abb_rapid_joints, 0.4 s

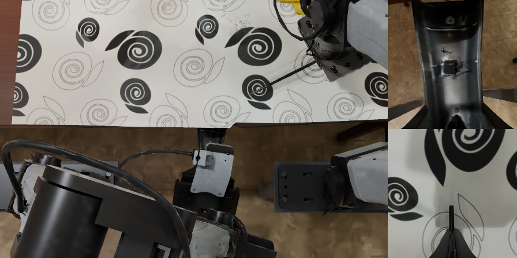R joints 16 80 40 -47 16 80, 214 -217 37, 11 -26 -96, -90 -44 1, 3. L joints -108 115 42 -25 -36 -102, 26 -19 -60, 61 -7 -79, -14 -99 -2, 38. Camera -14 -1 725, 15 1 -99, 0 -100 -1
T_ROB_R: MoveAbsJ [16.3,80.3,39.5,-47.2,16.3,79.6], vmax, fine, tool0;
T_ROB_R: g_MoveTo 2.6;
T_ROB_L: MoveAbsJ [-108.0,115.4,42.0,-25.3,-36.5,-102.3], vmax, fine, tool0;
T_ROB_L: g_MoveTo 38.1;

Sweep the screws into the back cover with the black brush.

T_ROB_R: MoveAbsJ [16.3,80.2,39.5,-47.2,16.0,79.6], vmax, fine, tool0;
T_ROB_R: g_MoveTo 0.0;
T_ROB_L: MoveAbsJ [-109.8,116.2,42.9,-26.6,-36.2,-104.3], vmax, fine, tool0;
T_ROB_L: g_MoveTo 0.0;
